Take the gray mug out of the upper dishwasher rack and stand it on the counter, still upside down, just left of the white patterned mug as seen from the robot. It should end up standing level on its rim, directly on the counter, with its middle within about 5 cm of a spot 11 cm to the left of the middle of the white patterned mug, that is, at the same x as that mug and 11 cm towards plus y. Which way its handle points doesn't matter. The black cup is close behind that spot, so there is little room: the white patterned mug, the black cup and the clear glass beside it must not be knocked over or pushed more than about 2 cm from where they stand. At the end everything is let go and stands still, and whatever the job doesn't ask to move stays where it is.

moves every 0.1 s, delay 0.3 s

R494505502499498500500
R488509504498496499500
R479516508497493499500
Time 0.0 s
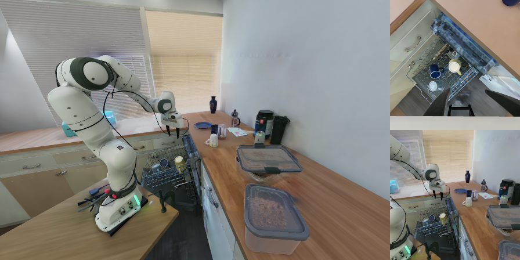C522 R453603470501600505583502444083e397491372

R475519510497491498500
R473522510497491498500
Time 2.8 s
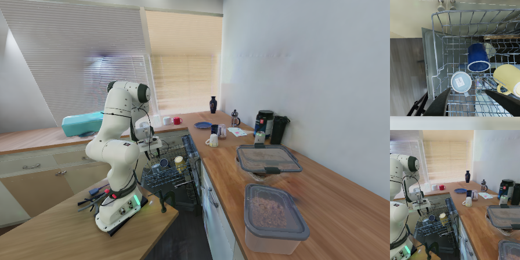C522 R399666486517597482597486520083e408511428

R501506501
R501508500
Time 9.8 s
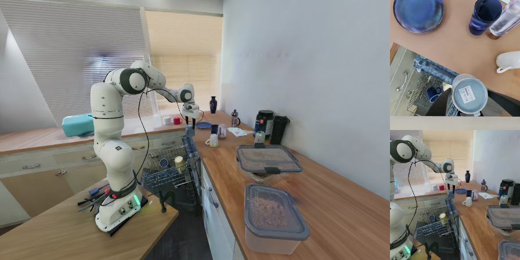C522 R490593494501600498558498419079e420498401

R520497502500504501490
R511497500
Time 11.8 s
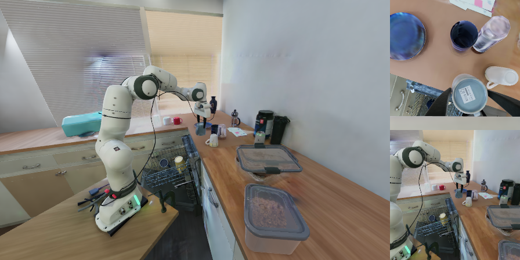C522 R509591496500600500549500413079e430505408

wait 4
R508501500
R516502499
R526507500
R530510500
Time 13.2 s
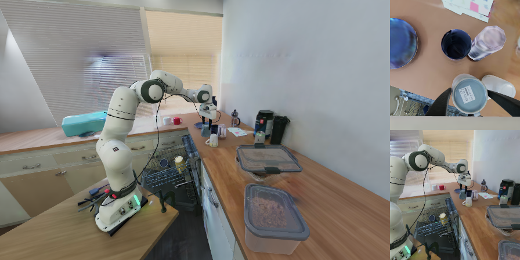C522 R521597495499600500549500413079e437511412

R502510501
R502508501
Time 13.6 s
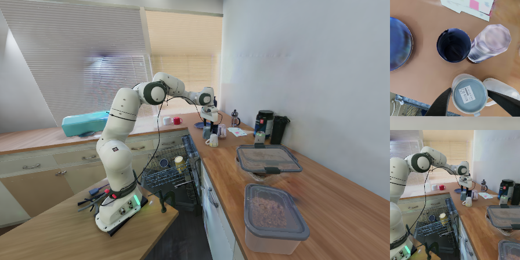C522 R524601495499600500549500413079e439512413

R501508501
R501507501
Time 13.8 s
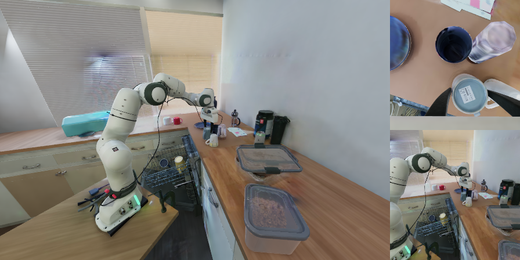C522 R524602495499600500549500413079e439513414

R501506500
R501505500
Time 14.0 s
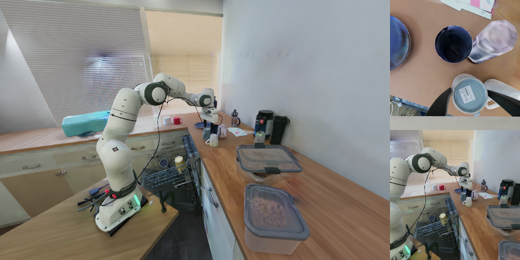C522 R524604495499600500549500413079e439513414

R501504500
R501502501
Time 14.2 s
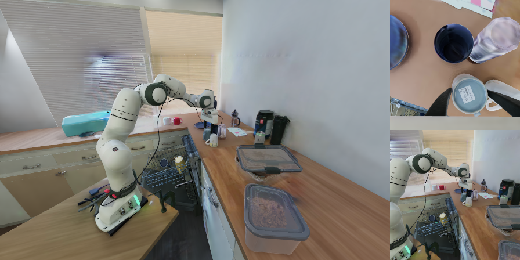C522 R524605495499600500549500413079e440513414

hold
hold
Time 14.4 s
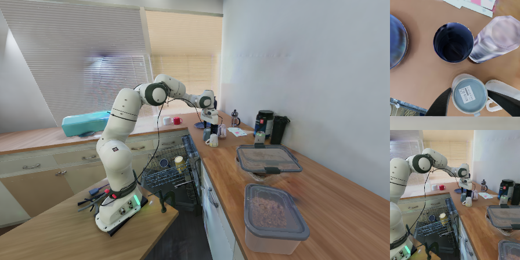C522 R524606495499600500549500413079e440513414

R501501501501500499514
hold
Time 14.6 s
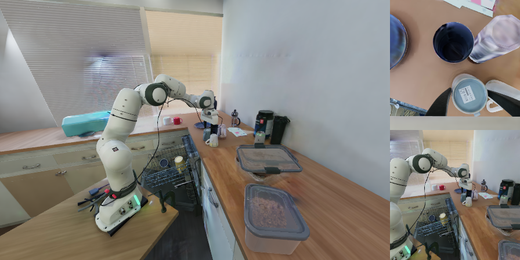C522 R524606495499600500549500413079e440513414

hold
hold
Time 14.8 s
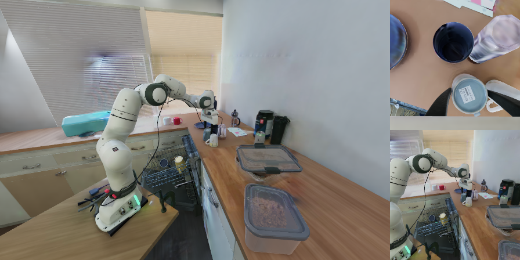C522 R524606495500600500549500413079e440513414

hold
hold
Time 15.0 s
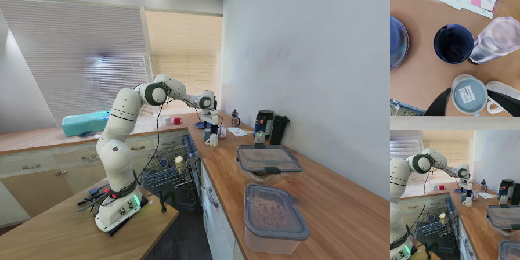C522 R524606495500600501549500413082e439513414

R500493500
R500485500
R497468499
R495458499
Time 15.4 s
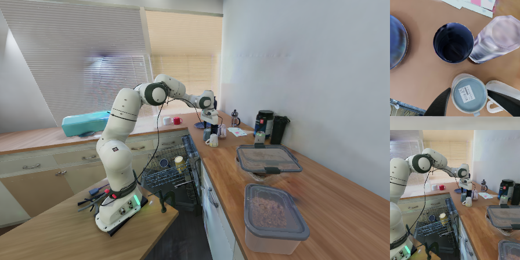C522 R524605495500600500549500413082e439513414

R483455497
R473460495
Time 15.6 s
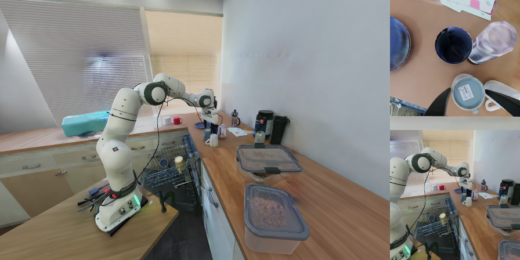C522 R524600495501600501549500413082e438512413

R472475495
R479486496
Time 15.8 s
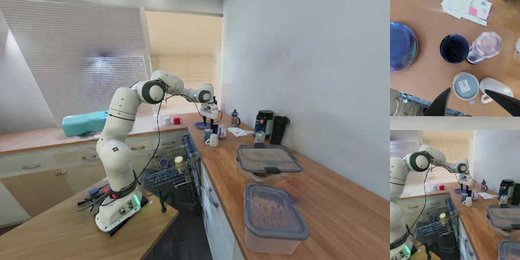C522 R522590495500600501550501413082e436509411

R492498497
hold
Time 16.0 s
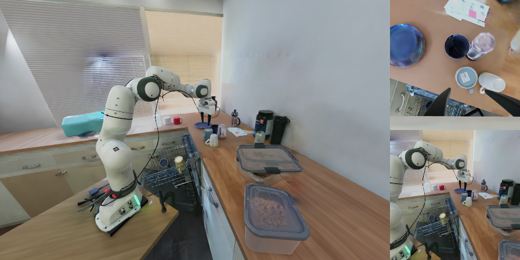C522 R515582494500600501550501413082e432506408

hold
hold
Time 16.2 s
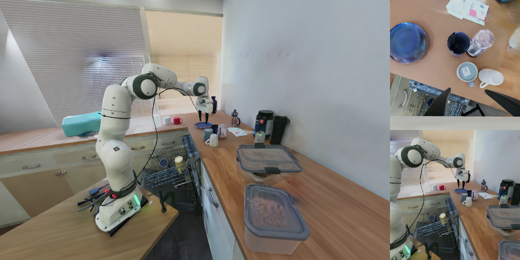C522 R513582493500600501550501413082e430504407

hold
hold
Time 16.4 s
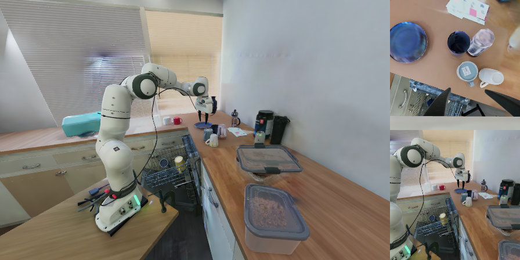C522 R513582493500600501550501413082e430504407

hold
hold
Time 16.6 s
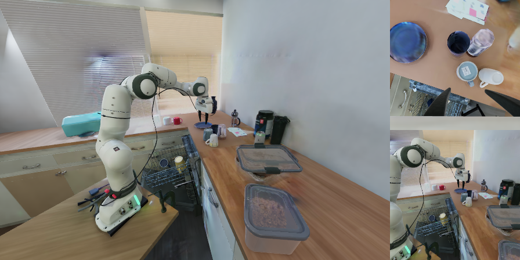C522 R513582493500600501549500413082e430504407

hold
hold
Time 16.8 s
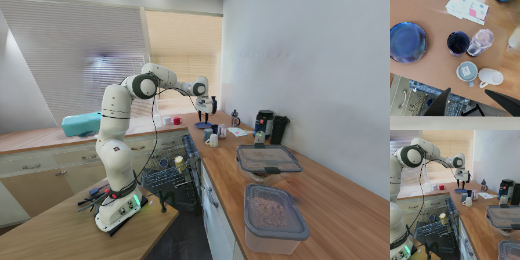C522 R513582493500600501549500413082e430504407

hold
hold
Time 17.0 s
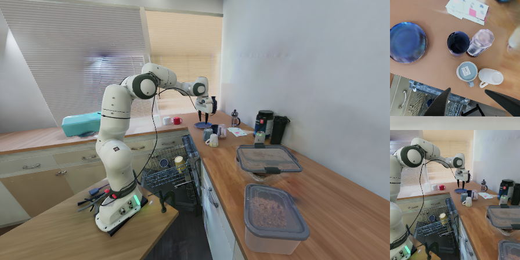C522 R513582493500600500549500413082e430504407

hold
hold
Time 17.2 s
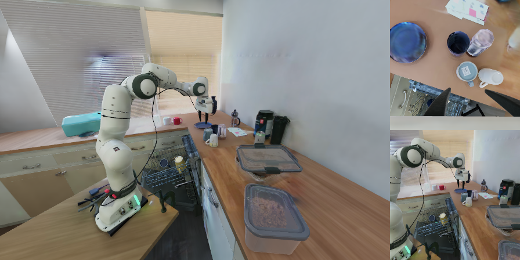C522 R513582493500600501549500413082e430504407

hold
hold
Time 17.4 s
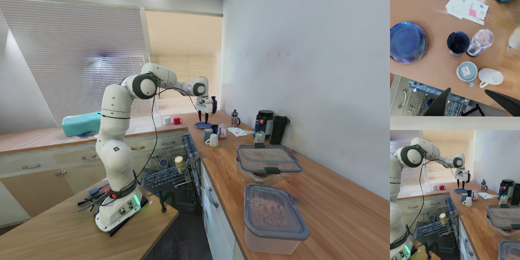C522 R513582493500600500549500413082e430504407

done
